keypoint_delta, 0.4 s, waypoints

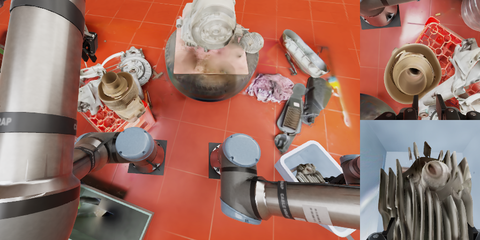R 655 913 52, -23 88 42, 88 0 48, 82. L -314 380 406, 0 100 0, -99 0 16, 26. Camera 737, -3 91 42, 100 4 0

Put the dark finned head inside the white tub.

R500526499536500519465500480 L500500500504500500496500501
